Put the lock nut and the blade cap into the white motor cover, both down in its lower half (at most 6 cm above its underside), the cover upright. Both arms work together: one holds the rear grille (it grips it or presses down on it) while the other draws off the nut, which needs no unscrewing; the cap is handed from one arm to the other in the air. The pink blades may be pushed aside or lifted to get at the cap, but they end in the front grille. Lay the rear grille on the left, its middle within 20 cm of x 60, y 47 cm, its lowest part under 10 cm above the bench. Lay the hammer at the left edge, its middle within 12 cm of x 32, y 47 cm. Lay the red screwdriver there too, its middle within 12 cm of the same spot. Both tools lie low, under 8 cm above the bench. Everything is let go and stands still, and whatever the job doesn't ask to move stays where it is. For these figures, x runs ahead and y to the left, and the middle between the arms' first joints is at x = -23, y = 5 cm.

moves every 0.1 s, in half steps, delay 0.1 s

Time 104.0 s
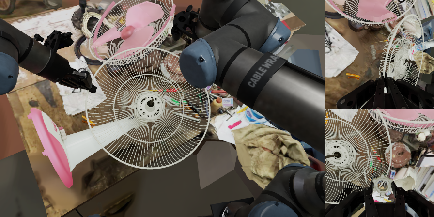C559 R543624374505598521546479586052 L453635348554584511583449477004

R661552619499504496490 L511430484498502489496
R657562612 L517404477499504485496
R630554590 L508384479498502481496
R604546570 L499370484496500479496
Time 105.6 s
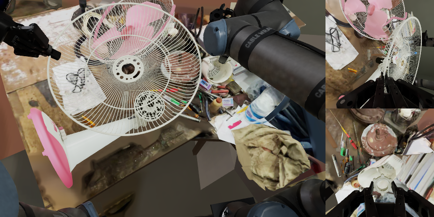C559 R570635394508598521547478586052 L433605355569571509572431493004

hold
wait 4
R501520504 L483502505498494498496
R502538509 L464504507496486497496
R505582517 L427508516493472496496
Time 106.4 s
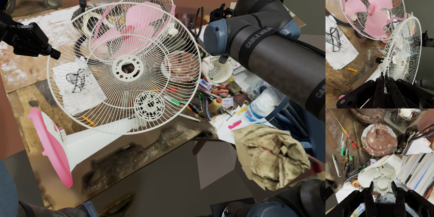C559 R570635394507597521547478586052 L432605356569571509572431494004

R507620524 L395512523491460496496
R511636527 L372514529487450495496
R512642529500498498490 L357516532485444495496
R511624525 L348518532485442493496
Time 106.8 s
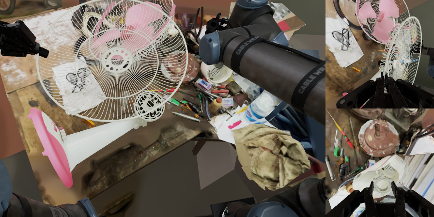C559 R571649397507597521547478586052 L420606359568571518570430510004

R510606520 L344518533483440492496
R509588516 L344524535483440492496
R509574514 L343526537483440492496
R508552510500500500514 L346534542485438495496
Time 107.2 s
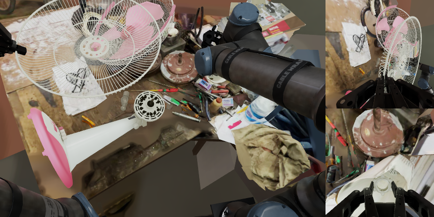C559 R572661399508597521546477586052 L401609363564571529563429531004

R507534506500500500506 L348540544485438495496
R505520503500500500506 L353548549489438496496
R504510501500500500506 L358558554493438496496
R501488496 L364566558496438497496
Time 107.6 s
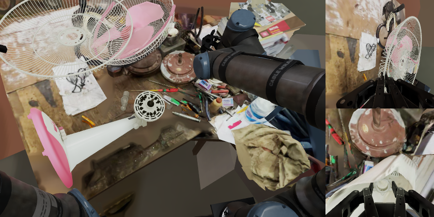C559 R572664400508597522546477586059 L383614368557572541551431551004

R500468492 L369574563498436498496
R495430483 L374580564500438498496
R493392476 L378584567500438500496
R487364473 L382588568500438500496
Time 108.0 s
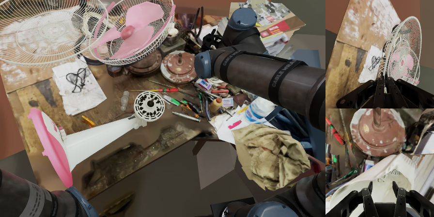C559 R572660399508597521546478586058 L368623376544572553536431563004

R484348468 L384590568500438500496
R468340467502498511500 L389598565500436500496
R454336468506496520500 L393604562502434500496
R419334469511490545515 L407618554502444500496
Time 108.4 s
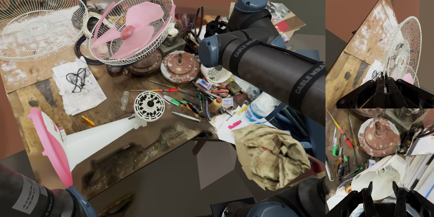C559 R569642395506597522546478586058 L354634384529572563519431570004

R389330473517486565515 L421630547502454500496
R359338471520482582515 L442642535502468500496
R339344469524480591515 L460652526500478500496
R321360459524478593500 L476658518500484500496
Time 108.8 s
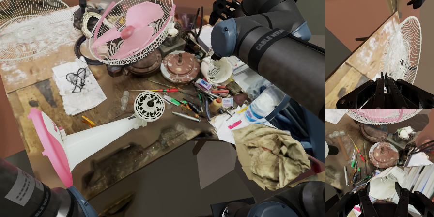C559 R555623392478593528546485587073 L345650390517572568506431572004

R308378450524478593500 L487662512500488500496
R300400440522480590500 L494642507500492500496
R294418431523480586500 L497622504
R293434425520480582500 L500596502
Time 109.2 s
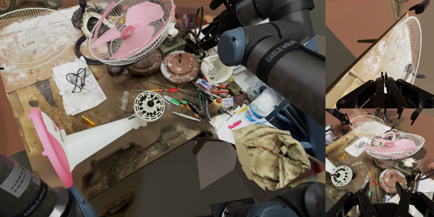C559 R532609387442575533543493590073 L343668391514572568502431572004

R296444421521480578500 L500576500
R330458432515484564500 L500550500500498500536
R363468443512486551500 L500532500500500500536
R410480459507490534500 L500516500500500500536
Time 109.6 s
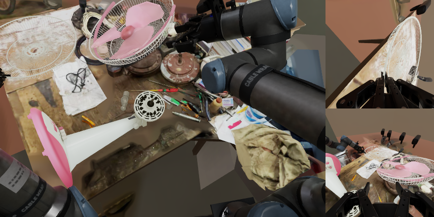C559 R509603379421551534538498592073 L343676391513572568502431572004

R446488475504494521500 L500508500500500500536
R470494486502496511500 L500504498500500500530
R485498493501498506500 L500502498500500500516
R493500496 L500502498
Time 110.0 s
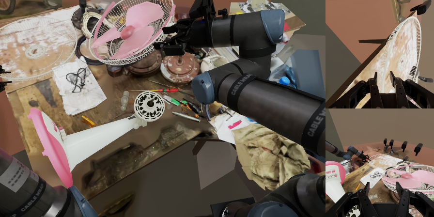C559 R502601376416543532536500593073 L343677392513572568502431572040

R496502497
hold
hold
hold
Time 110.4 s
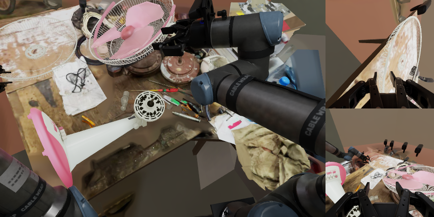C559 R502601375415542532535500594073 L343677391513572568502431572040

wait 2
L498486491
L496470481
L499436463
L505402446
L542398466493474493500
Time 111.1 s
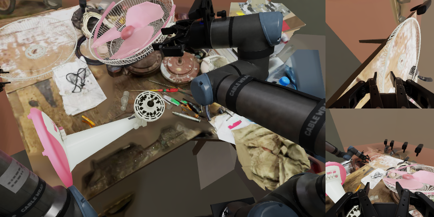C559 R502602375415542532535500594073 L343673388513572568501431572040

L576402489485448485500
L618416522476422477500
L649428551471404472500
L668434567470394469506
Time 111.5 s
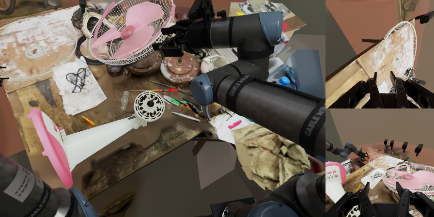C559 R502602375415542532535500594073 L353662388504577564480438576040

L680438576470390467506
L686438579470388467508
L689438582468388467508
L691438582468386469507
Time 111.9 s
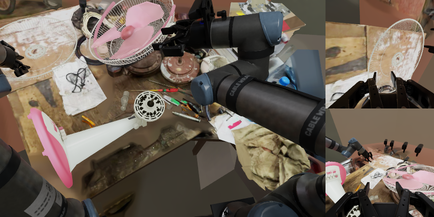C559 R502601375415542532535500594073 L374656397489585551439454565046

L693438583468386469500
L694444581466388468505
L692448578466388468500
L689458576467390471505
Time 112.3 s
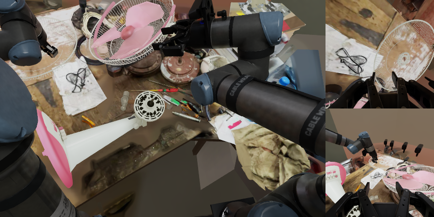C559 R502601375415542532535500594073 L397649407483594531410472534050

L685468573467392471500
L687488571471402482500
L691506572475412491500
L689528572478420499500
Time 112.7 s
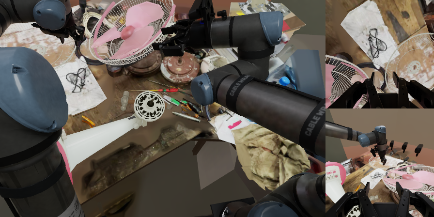C559 R502601375415542532535500594073 L419646417485598510401485494054

L686546569479426504500
L656548557485440505500
L626544544487454505500
L584530528491470504500
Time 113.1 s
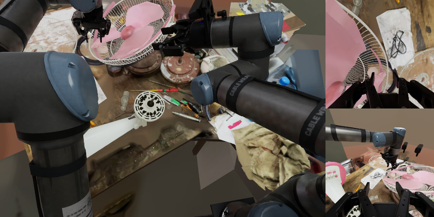C559 R502601375415542532535500594073 L439651425482598497407482468054

L552518517495482503500
L527510508498490502500
L513504505
L508502502
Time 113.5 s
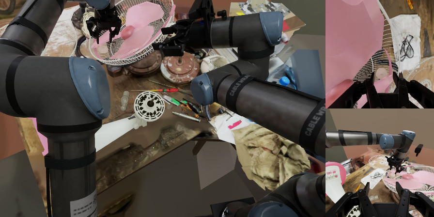C559 R502601375415542532535500594073 L445654427482598494410481461054

L504500501
hold
hold
hold
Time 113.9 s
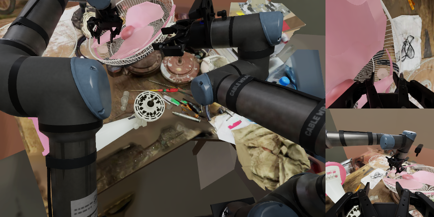C559 R502601375415542532535500594073 L446654427482598494410481461054

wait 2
L494518501
L489538502
L485562503
L479582504
L477588503
L479586502
